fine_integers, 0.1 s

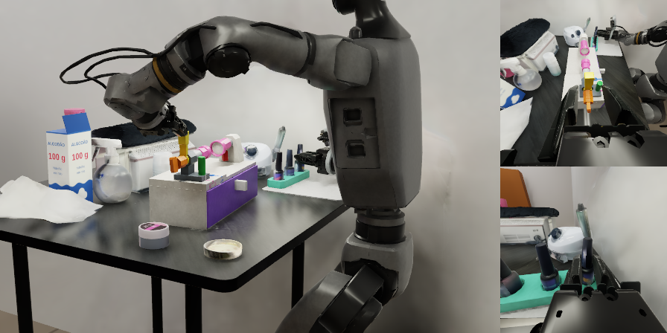R 272 -341 59, 98 -18 1, -18 -98 0, 17. L 297 161 185, 10 -88 -46, -99 -12 0, 33. Camera -322 1008 340, 47 -86 -21, -88 -48 1
27161,-34083,5851,21195,-1907,21347,1654,29741,16065,18528,16591,-14760,10054,3347

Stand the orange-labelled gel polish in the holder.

27129,-34193,5193,21240,-1982,21376,0,29730,16064,18515,16593,-14759,10054,3450
